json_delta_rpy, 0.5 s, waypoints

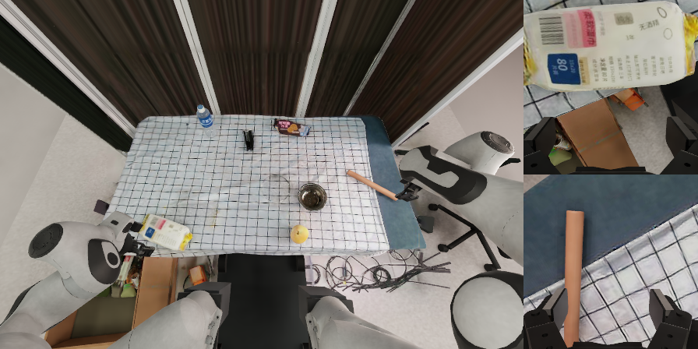R 459 -519 177, 1 0 -100, -88 48 -1, 64. L 225 452 144, 4 0 -100, -36 -93 -2, 85. Camera 192 0 874, 41 3 -91, 4 -100 -2

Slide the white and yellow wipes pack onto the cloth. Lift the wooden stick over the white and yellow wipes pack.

{"right": {"position": {"x": 33.1, "y": -55.6, "z": -75.2}, "rotation": {"roll": 0.5, "pitch": 0.8, "yaw": -3.5}}, "left": {"position": {"x": -9.2, "y": 14.6, "z": -46.7}, "rotation": {"roll": -0.2, "pitch": 2.1, "yaw": 2.3}}}
